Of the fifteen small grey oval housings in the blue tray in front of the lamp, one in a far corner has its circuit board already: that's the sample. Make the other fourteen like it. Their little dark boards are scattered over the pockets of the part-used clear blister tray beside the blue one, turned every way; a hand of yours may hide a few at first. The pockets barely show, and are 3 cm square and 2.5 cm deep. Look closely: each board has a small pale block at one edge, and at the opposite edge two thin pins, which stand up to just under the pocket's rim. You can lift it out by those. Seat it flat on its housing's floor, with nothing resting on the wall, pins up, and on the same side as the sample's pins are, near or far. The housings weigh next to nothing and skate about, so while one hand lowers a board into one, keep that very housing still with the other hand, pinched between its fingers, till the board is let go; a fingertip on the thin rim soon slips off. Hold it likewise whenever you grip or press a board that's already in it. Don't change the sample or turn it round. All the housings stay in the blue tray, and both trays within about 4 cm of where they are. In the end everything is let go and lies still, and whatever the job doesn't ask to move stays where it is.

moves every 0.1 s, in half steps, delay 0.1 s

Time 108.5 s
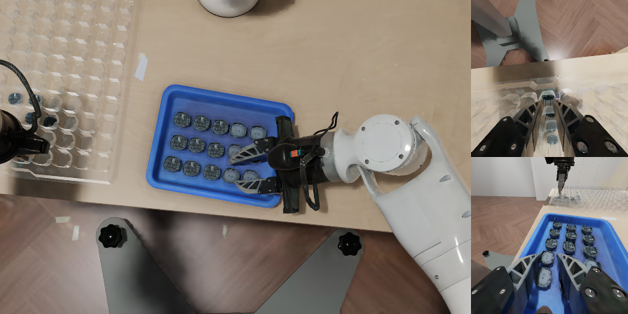C579 R503712282418557494493500600033e581650216 L419713292499600498402500519014e411593237

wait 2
R500506498 L500500500500500500492
R500510500 L500500500500500500492
R500512500
R500510500
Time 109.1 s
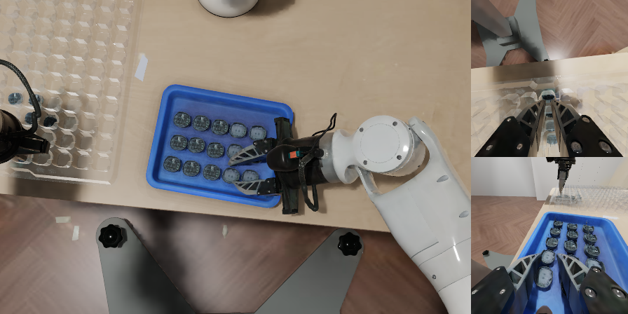C579 R503714282418557494492500600033e581651216 L419713293499600498402500519008e412592237

R500506500 L500484500e512480505
L500470500e512468501
L496452500
L498446498
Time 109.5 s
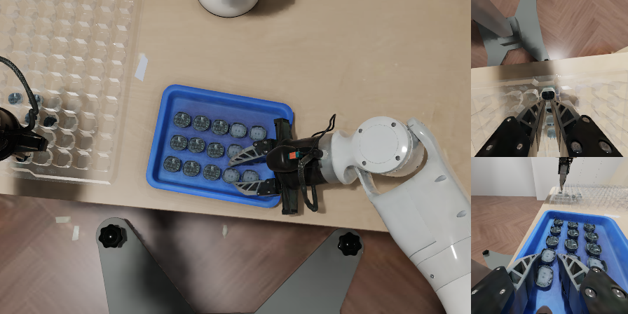C579 R503715281418557494492500600033e580651216 L419708292500600498402500520008e413588237

L508462500500486500500
L520480497502472500500
L538494490500456500500e520476505
L550496489500440500500e531474510
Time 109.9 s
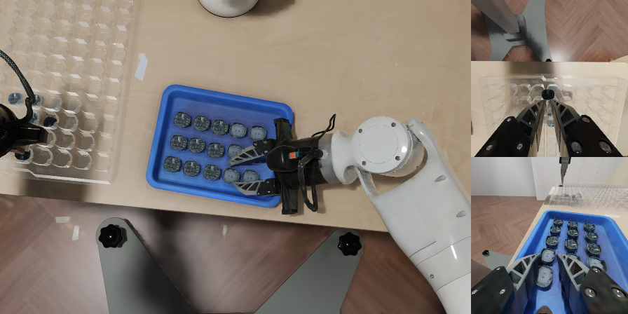C579 R503715282418557494493500600033e580651216 L424702292501600499400501497008e414583236

L553500487500434504500
L557500485500428504500
L563500485498428502500
L565500486498428500500
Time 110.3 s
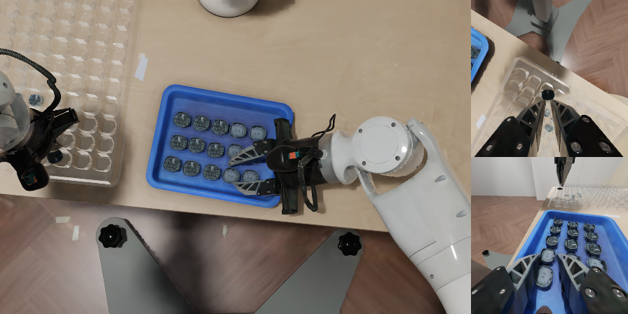C579 R503715282418557494493500600033e580651216 L435702290499600500417499445008e419580238

R500500500500500498489 L567500486498428498500e504510506
R500500500500500498489 L567502484498428498500e500516506
R500498500500500500494 L569502486498426496500
R500498502500500500495 L569502484496428496500
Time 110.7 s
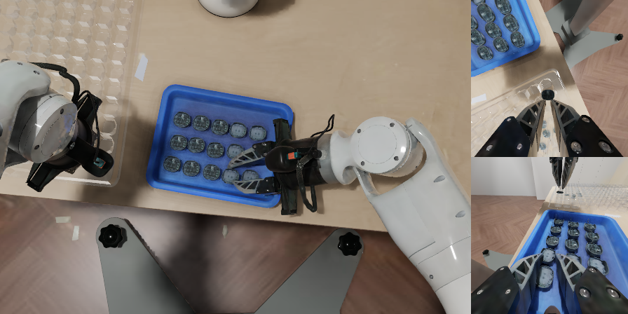C579 R502715281418557494492500600027e580651216 L449702288501600499461500408008e421582240

R500498502500500500495 L569502486498428496500
R500498500500500500495 L569502488500428496500
R500500500500500500505 L569502486498428496500
L569502486498428496500e484550505
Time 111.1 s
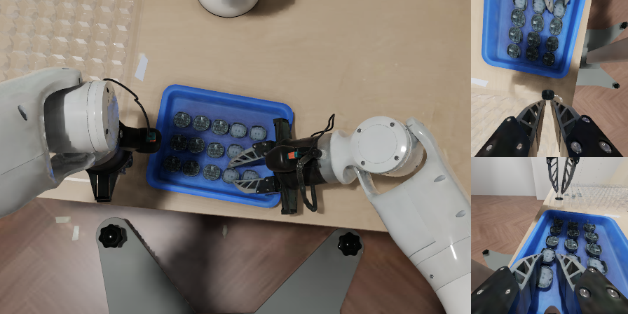C579 R502715282418557494492500600027e580651216 L462703286502600499517499401008e421587241

L569502486500426496500e480560501
L571502484502426492500
L571502486502428492500
L569502486502424494500
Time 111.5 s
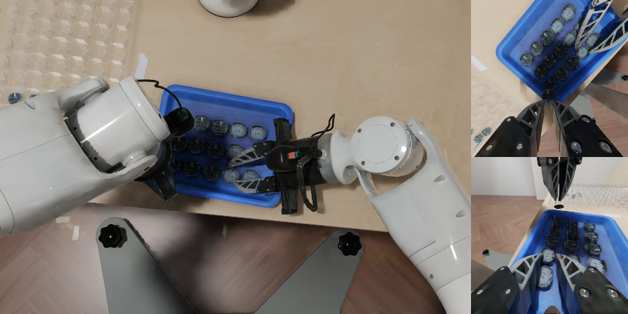C579 R502715282418558494493500600027e580651216 L475703285505600503565499424008e421596243

L573502486502422496500e543496520
L573500482504422498500e551494521
L563502487504440502500
L559506487504466500500
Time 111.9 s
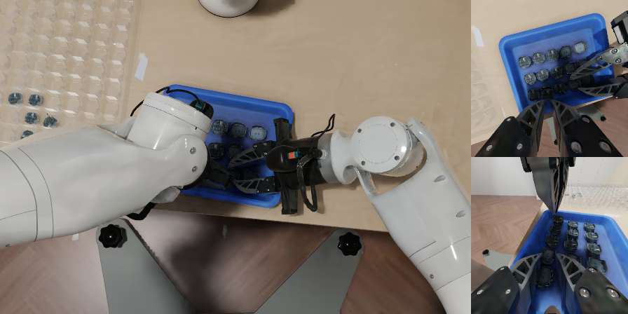C579 R503715282418558494493500600027e580651216 L489703282504600508594499466008e427598246

L546508494504484498500
L532506494504496498500
L514502501
L506500500
